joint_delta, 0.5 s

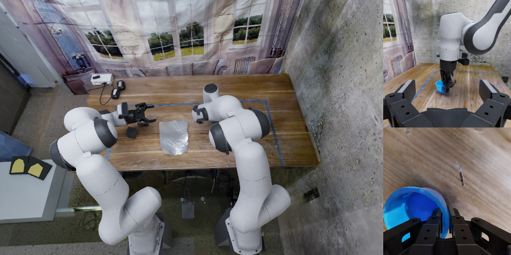R joints 26 35 -15 -112 2 149 112, 623 -143 40, 9 -11 -99, -57 81 -14, 7. L joints 38 31 -17 -118 -74 90 102, 556 202 220, 17 -98 -1, -98 -17 0, 85. Camera -165 26 1256, 51 -2 -86, -5 -100 0

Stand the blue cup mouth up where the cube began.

R512521481495486527516493 L500500500500500500500499
